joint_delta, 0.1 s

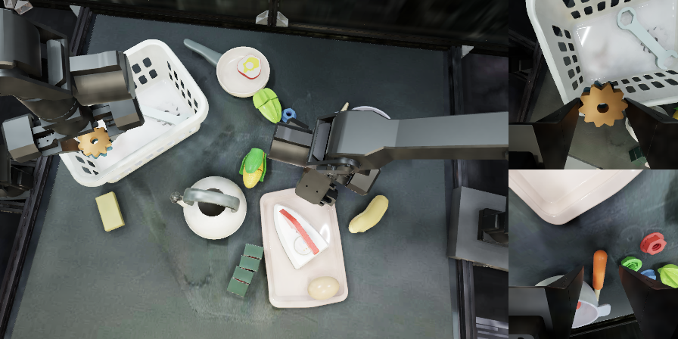R joints -1 114 74 -49 18 -75, 110 -130 45, 31 -3 -95, 39 92 9, 43. L joints 8 81 72 -85 1 -100, 59 268 159, -3 6 -100, 45 -89 -7, 49. Camera -115 -6 712, 27 1 -96, 10 -100 2

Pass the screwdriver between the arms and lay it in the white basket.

R494517517484498499501 L510515478526502491483
